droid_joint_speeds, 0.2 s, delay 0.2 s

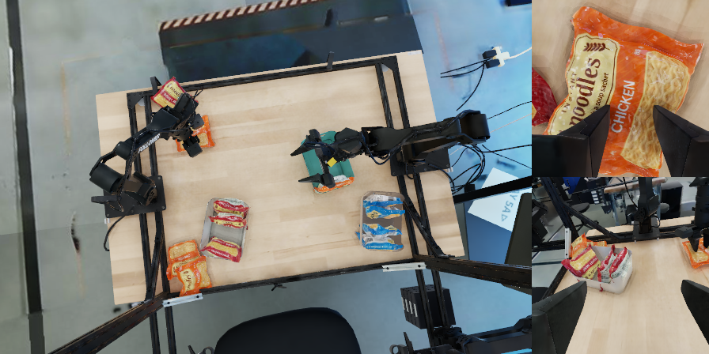R joints -2 71 47 2 -11 7, -18 -54 252, -16 91 -37, 98 9 -18, 79. L joints 50 86 42 -38 5 27, 182 283 37, 5 -15 -99, -93 -38 1, 35. Camera -209 74 1448, 15 -2 -99, -15 -99 0

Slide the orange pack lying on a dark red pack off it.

[0.00, 0.00, 0.00, 0.00, 0.00, 0.00, 0.00, -0.18, 0.11, 0.11, 0.07, -0.04, -0.17, 0.56]
